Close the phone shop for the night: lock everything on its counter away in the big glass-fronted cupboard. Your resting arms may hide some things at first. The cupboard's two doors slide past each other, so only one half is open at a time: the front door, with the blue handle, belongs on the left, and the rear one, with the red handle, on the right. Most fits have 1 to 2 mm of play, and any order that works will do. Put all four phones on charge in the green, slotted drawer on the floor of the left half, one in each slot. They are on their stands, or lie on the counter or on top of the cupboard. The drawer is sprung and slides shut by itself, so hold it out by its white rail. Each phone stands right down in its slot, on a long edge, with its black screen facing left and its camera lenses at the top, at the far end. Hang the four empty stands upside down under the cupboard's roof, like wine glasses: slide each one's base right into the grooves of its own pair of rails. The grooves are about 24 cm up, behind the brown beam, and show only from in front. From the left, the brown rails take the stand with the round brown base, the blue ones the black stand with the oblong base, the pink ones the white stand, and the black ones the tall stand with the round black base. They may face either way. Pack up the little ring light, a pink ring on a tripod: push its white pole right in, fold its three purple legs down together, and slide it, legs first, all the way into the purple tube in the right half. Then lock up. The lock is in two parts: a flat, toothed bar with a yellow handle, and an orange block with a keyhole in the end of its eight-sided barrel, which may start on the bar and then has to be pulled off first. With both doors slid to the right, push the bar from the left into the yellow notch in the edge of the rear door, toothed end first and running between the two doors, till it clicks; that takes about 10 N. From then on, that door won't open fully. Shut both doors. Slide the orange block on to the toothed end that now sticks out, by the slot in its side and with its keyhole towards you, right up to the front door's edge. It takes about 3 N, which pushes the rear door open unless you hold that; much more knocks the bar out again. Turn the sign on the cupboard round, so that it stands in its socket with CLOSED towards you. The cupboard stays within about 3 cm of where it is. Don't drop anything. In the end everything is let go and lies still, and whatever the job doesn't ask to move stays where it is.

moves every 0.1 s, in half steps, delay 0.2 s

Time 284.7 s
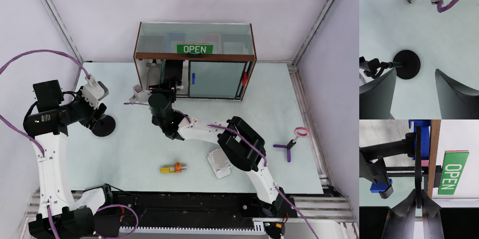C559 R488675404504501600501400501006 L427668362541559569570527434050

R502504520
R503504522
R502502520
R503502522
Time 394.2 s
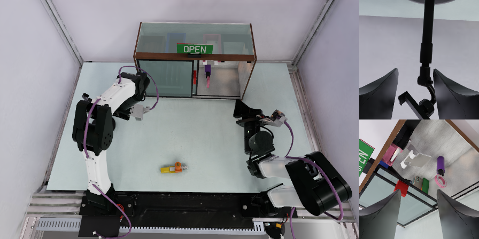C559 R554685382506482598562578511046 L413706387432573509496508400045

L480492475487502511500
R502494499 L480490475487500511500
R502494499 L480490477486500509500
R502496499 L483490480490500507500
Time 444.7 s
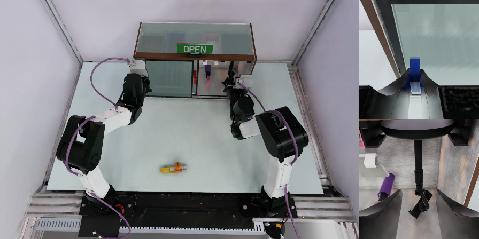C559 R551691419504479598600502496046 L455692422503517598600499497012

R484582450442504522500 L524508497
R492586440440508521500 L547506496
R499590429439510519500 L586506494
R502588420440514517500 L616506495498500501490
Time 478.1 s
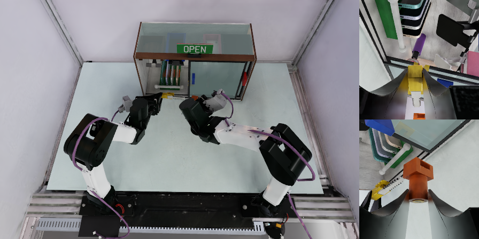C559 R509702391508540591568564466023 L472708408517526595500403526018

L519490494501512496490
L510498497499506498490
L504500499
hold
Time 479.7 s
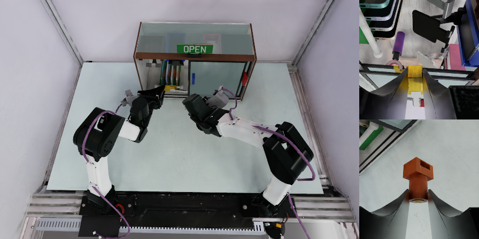C559 R511710386503566575574549454023 L473703415519506598497400506018

R485528411409484516490 L482536556504490505490
R489520405409488518490 L492518561503492503490
R491512404412492519490 L496510562503492501490
R493508406414496521490 L501514550501494502490
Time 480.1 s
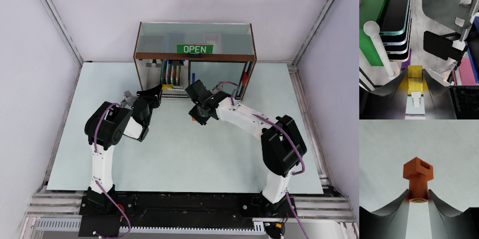C559 R510712380494588547575535444023 L470709422513502599499400502018

R497504409416498520490 L506522538499494503490
R497502417421500521490 L501534523495494504490
R495500424424500520490 L497538516491494505490
R496510434434500517490 L490538514491494505490
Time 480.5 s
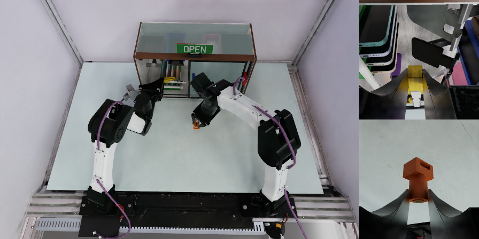C559 R512713372487598515573520435023 L472705429512496599497400496018

R497518442442498514490 L492536513491496505490
R489528457460498513490 L492532513493496504490
R481534472474496510490 L491532511493496504490
R479538481482496510490 L493530511495496504490
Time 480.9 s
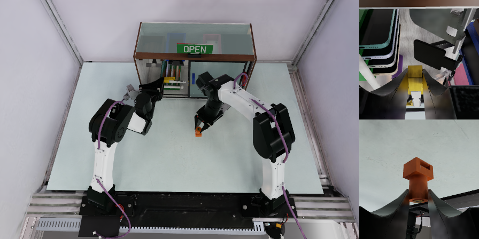C559 R514716367482598491571507430023 L472706429511497599498400497018

R481548481483498507490 L494524506495496504490
R487556473480498504490 L497512503
R491554465478500503490
R490538468480500504490 L498492501
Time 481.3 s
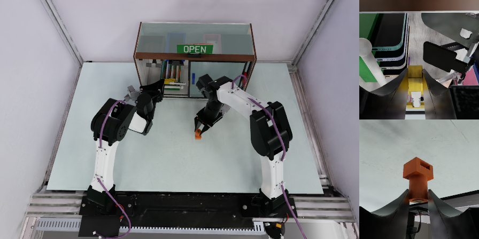C559 R514720366481598488572505431023 L472711430510500599500400500018

R487524473483500505490 L500492500
R485514478483500507490 L500492500
R485512478483500507490 L502492499
R486512475483500505490 L500492500
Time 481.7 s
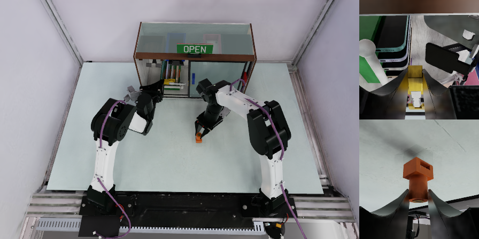C559 R515725365482597486572503431023 L472711430510501600500400501018

R488512474483500505490 L500494500
R488510476485500505490 L500494500
R492504482489500504490 L502494499
R496498487492500502490 L502494499
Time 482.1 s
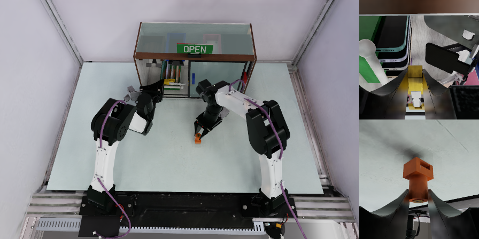C559 R514726365481597484572502430023 L472711430510501600500400501018

R500498492 L500494500
R502498493 L500494500
R503500495 L500494500
R503500497 L500494500
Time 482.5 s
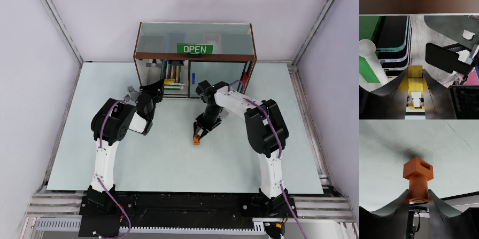C559 R513726363479596480572502430023 L472711430510501600500400501018

L500494500
L500494500
L500494500
L500494500
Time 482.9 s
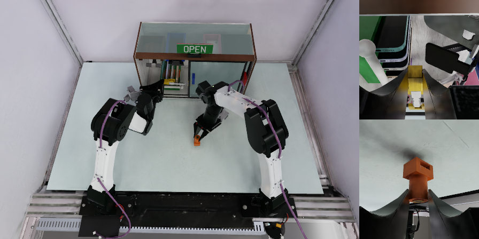C559 R513726363479596479572500430023 L472711430510501600500400501018

L500494500
L500494500
L500494500
L500494500
L500494500
L500494500
L500496500
L500496500
R501506502 L500496500
R501512502 L500496500
R499512503 L500496500
R499518503
R499522503
R499522503
R499524503
R499524503
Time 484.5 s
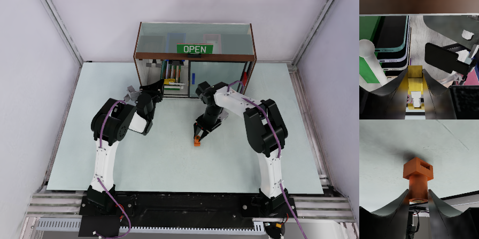C559 R513727363480596479572500430023 L472711430510500600500400500018

R499522503
R501518502
R500518500
R500518500
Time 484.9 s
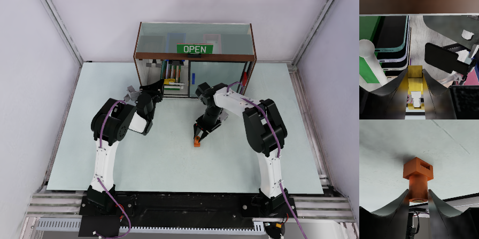C559 R513729363480596479572500430023 L472711430510500600500400500018

R500518500
R500518500
R500500500
hold
R500498500
R501496502
R501494502
R499496503
R499496503501500502528
R499496503500500500528
R499494503501500502526
R499496503
R499496503
R499496503
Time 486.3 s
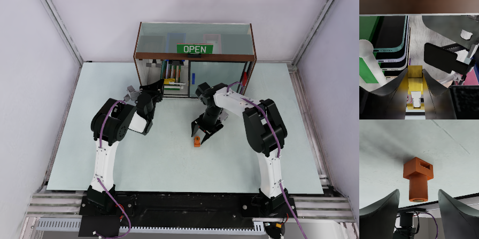C559 R513729363480596479572500430050 L472710430510500600500400500018

R499496503
R499496503
R499496503
R506480500500500500500
R512462498497498499500
R518444505499498496500
R523430512503498495500
R528442544520496498487
R534458567537490497487
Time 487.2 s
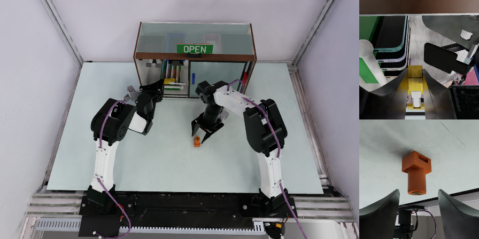C559 R513725363480595477572499431050 L472710430510500600500400500018

R547468584558484497490
R556468600575478498500
R560462605587472498500
R562466604591470495500
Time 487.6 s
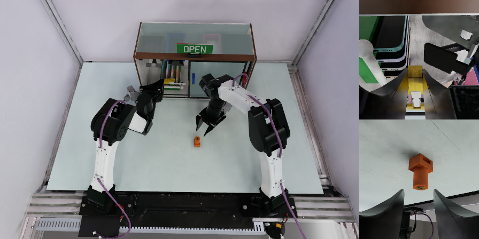C559 R518721370482597487575506435037 L472710430510500600500400500018

R558468604589472489500
R554468605588472487500
R554460605589476483500
R556450606591478482500
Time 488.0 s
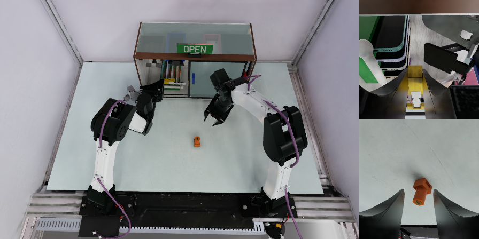C559 R526718380482596520583526451037 L472710430510500600500400500018

R561436607594480479500
R561426607595482476500
R568412602598486471500
R572402597601490468500
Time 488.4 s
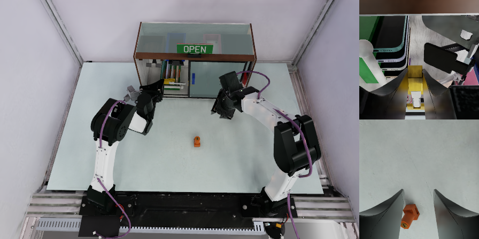C559 R534716389484586549590533473037 L472710430510500600500400500018

R583388585602496464500
R591376576603500459500
R596362560602506458500
R600352546603510453500
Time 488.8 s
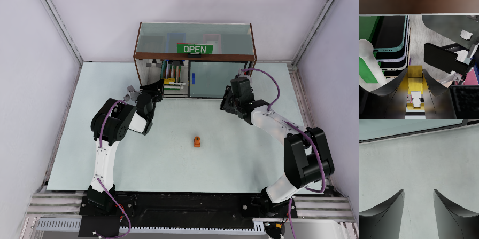C559 R545710396489565575596526492037 L472710430510500600500400500018

R588376521586510460500
R576398501570510468500
R551420501550508480500
R531436505538508488500
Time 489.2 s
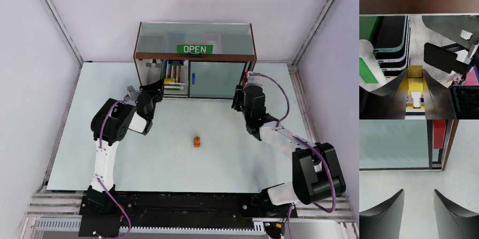C559 R557699399498536593600507499037 L472710430510500600500400500018

R518444511530506495500
R513454508523506499500
R513464507519506500500
R512468505517508501500
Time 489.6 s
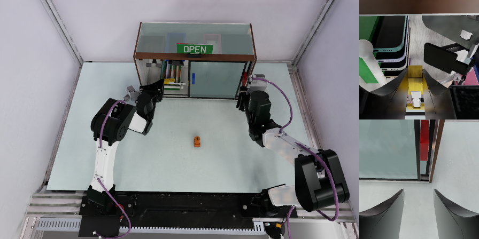C559 R560695399501525597600500499037 L472710430510500600500400500018

R512468505516506503500
R509470503514506504500
R505474503511502503500
R501484504507502502500
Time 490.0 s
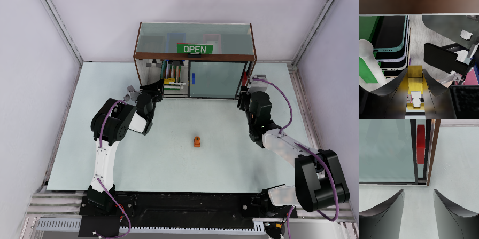C559 R562693399503521598600499497037 L472710430510500600500400500018

hold
R498506501
R498508501
R497508499
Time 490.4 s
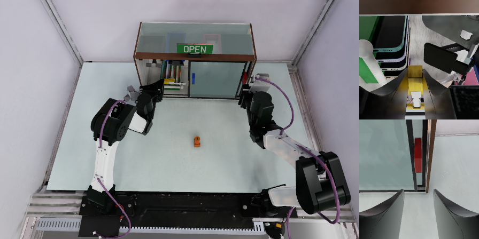C559 R562689400504516599600501496037 L472710430510500600500400500018

R497508499
R497508499
R497508499
R497508499
R498508501
R498508501
R498508501
R498508501
R500506500
R500506500
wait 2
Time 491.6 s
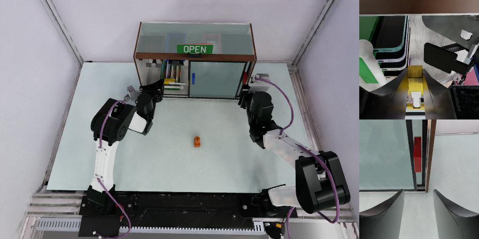C559 R562690400504517599600500496037 L472710430510500600500400500018

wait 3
L506502498
L511502496500502500490
L515504495
L510502499
L510504499
L508504498
L508502500
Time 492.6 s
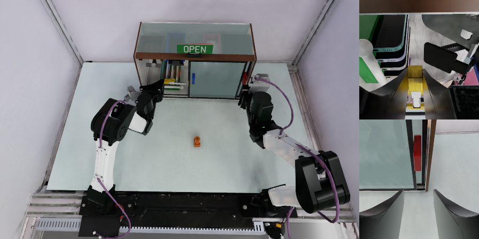C559 R562691400504517598600500496037 L472710430510500600500400500018

L508504500
L508504500
L506504500
L502504499
L498506501
L498506501
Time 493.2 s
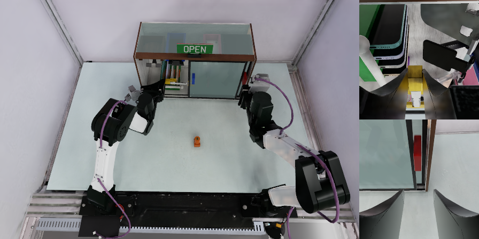C559 R562691400504517598600500496037 L473710430510500599500400500018

L498506501
L498506501
L500506500
L500506500
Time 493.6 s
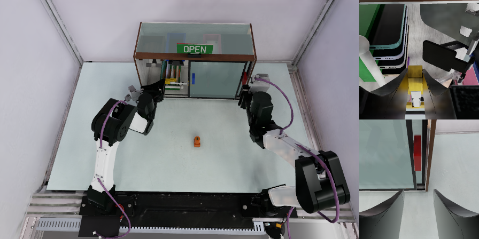C559 R562691400504517598600500496037 L473710430510500600500400500018

L500506500
L500506500
L500506500
L500506500
L500506500
L500506500
L500506500
L500506500
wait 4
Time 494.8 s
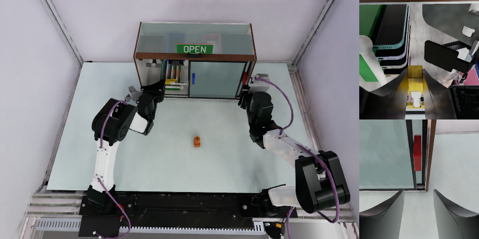C559 R562691400504517598600500496037 L473711430510500600500400500018

hold
L504496499
L508492498
L514490498
L518486497499502498490
L520488496
L518492497
L514494498
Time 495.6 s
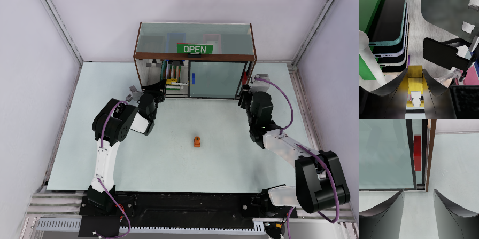C559 R562691400504517598600500496037 L475710430511499599500400499018

L516494499
L516496499
L516500499
L516504499
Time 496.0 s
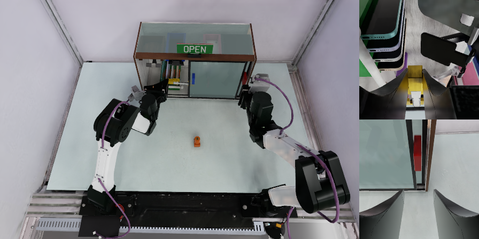C559 R562691400504517598600500496037 L477709429511498599499400498018

L516508499
L514510498494498502490
L516512497494498502490
L516516497492498502490
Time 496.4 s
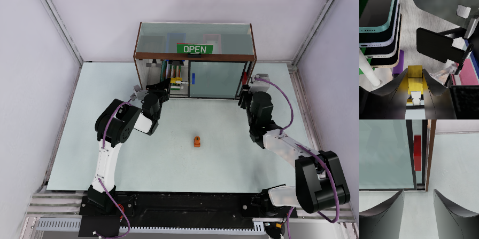C559 R562691400504517598600500496037 L480707429511497599498400497018

L515516500492498502490
L516518499492498502490
L516520499492498502490
L515522500492498502490
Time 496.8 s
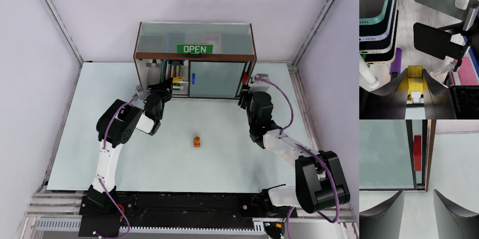C559 R562691400504517598600500496037 L482706429511496599498400496018

L515522500490500503490
L516522499490500503490
L515520500492500502490
L516520499492500502490
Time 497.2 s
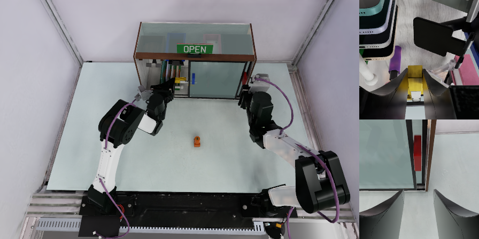C559 R562691400504517598600500496037 L485706429511496599498400496018

L518522498493498504490
L514520498493498504490
L516518497493498504490
L516518497491498505490
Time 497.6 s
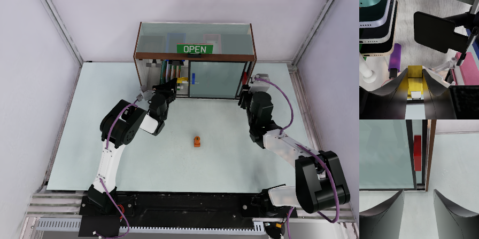C559 R562691400504517598600500496037 L487707429511496599497400496018

L516520499491500505490
L520520498491500505490
L520522498493500504490
L520522496493502504490
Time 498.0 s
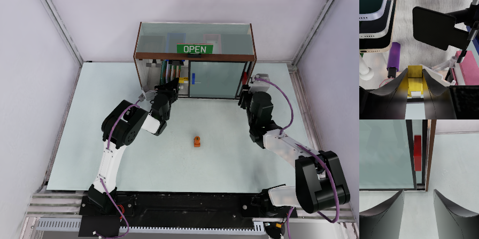C559 R562691400504517598600500496037 L489706429510496599497400496018

L518522497493502504490
L500500500500500500490
hold
hold
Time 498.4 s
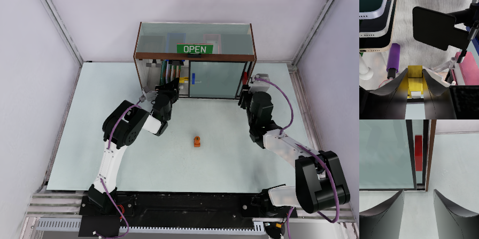C559 R562691400504517598600500496037 L489706428508496600497400496018

hold
L502506499495504504490
L502510499491506505490
L504516499491506505490
L508520498491506505490
L510526497491506505490
L510530497491506505490
L508534500491506505490
L510538499491506505490
L514532498492506507490
L516518497492506507490
L516510497493504504490
L516506497493504504490
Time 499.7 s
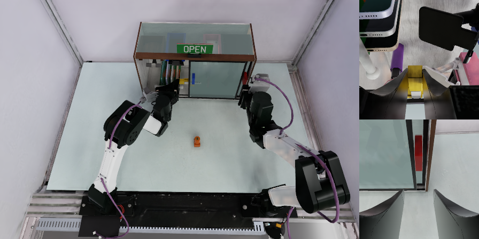C559 R562691400504517598600500496037 L489709429508497600497400497018

L516506497495504504490
L516508497495506504490
L516506497493504504490
L516506497493504504490
L516508497495504506490
L514506498495504506490
L508504498495506506490
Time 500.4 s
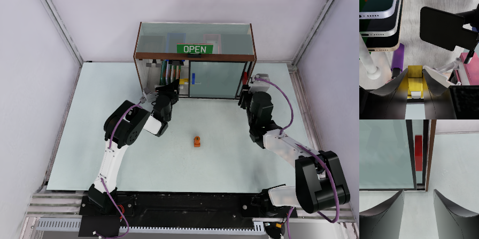C559 R562691400504517598600500496037 L489709429507497600497400498018

L499502498495506506490
L504504499495506506490
L508508498495506506490
L508512498495506506490
L508516498495506506490
L510518497495506506490
L510520499495506506490
L512512498495506506490
L516506497495506506490
L516506497495506506490
L514506498495506506490
L514506498495506506490
L516506497495506506490
L514506498495506506490
L514506498495506506490
L514506498495506506490
L514506498495506506490
L508504498495506506490
L499502498495506506490
L504504499495506506490
L508508498495506506490
L508512498495506506490
L508516498495506506490
L508522498495506506490
L508526498495506506490
L510522499495506506490
L512520498495506506490
L514512498495506506490
L516506497495506506490
L514506498495506506490
L514506498495506506490
L514506498495506506490
L514506498495506506490
L514506498495506506490
L514506498495506506490
L514506498495506506490
L514506498495506506490
L508504498495506506490
L499502498495506506490
L504506499495506506490
L508508498495506506490
L508512498495506506490
L508518498495506506490
L508522498495506506490
L508526498495506506490
L510530497495506506490
L510536499495506506490
L510528499495506506490
L512518498494506506490
L514512498492506509490
L516504497492506509490
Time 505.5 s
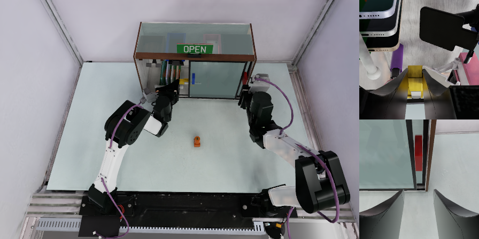C559 R562691400504517598600500496037 L489709429507496600496400497018

L516504497492506509490
L514506498492506509490
L516506497492506509490
L516506497492506509490
L516506497492506509490
L514506498492506509490
L514506498492506509490
L514506498492506509490
L501504497492506509490
L487504500492506509490
L473502500492506509490
L460502500492506509490
L453502496494506508490
L440500496495502506490
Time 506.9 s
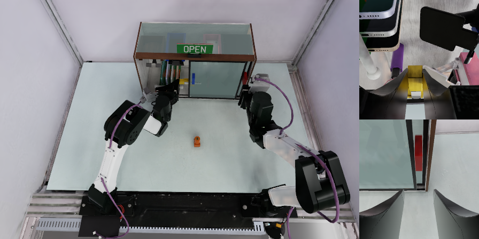C559 R562691400504517598600500496037 L489709429509497600496400498018

L434492498
L436482497
L442476495
L448474493
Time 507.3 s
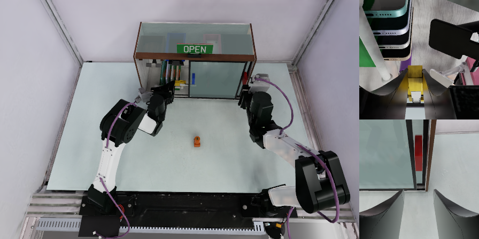C559 R562691400504517598600500496037 L483713429511502599499400502018

L454474493
L464472492506500500490
L466470492506500500490
L466468492508500500490
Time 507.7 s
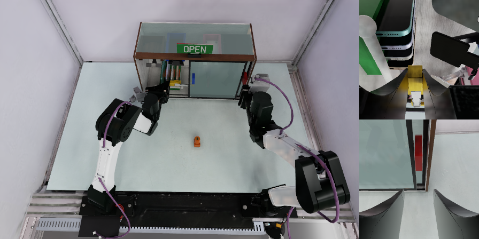C559 R562691400504517598600500496037 L478713430511503599499400503018

L462468491508498500490
L458468492508498500490
L458466492508498500490
L464464492508498500490
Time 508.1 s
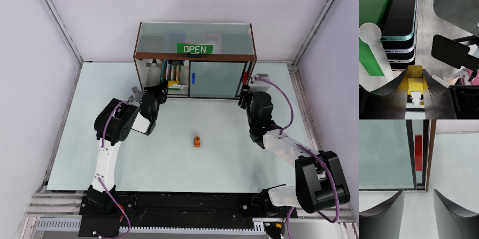C559 R562691400504517598600500496037 L476714430512504599499400504018

L472460492510498499490
L477462493510498499490
L478466490508498500490
L478466490508498500490
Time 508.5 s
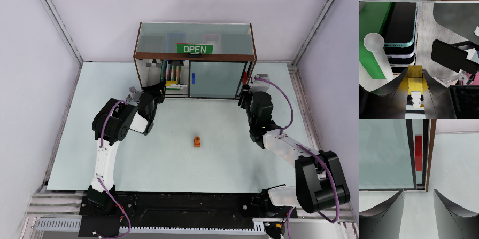C559 R562691400504517598600500496037 L474714430511504599499400504018

L478466490508498500490
L481468493510498499490
L487476498508498500490
L494490500
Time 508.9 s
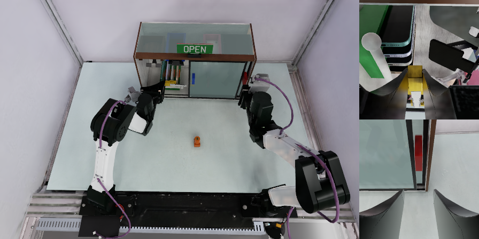C559 R562691400504517598600500496037 L472711429511503599499400503018

L499504498
L502506499
L502506499
L502504499
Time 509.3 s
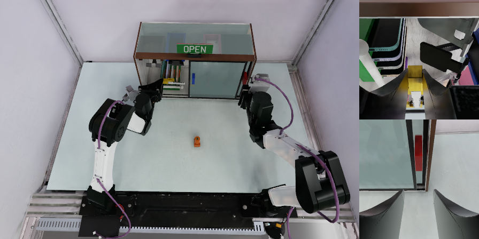C559 R562691400504517598600500496037 L471709429511499599499400500018

L502504499
L502504499
L502504499
L500504500
L500504500
L502504499
L502504499
L500504500
hold
L500504500
L500504500
L500504500
L504506501
L511508501
L515510502
L514512506499498503490
L519516507
L523518507
L518518509
L512516511
L506518513
